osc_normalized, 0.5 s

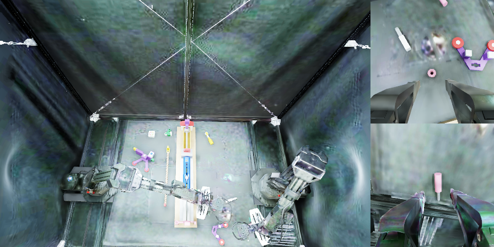R -197 -351 73, -2 2 -100, 97 24 -2, 34. L -109 -140 56, -15 -54 -83, -97 23 2, 39. Camera -208 17 1216, 45 -1 -89, 2 -100 2

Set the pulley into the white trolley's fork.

[-0.001, 0.002, -0.012, -0.003, 0.002, 0.014, -0.09, 0.000, 0.000, 0.000, 0.000, 0.000, 0.000, -0.26]
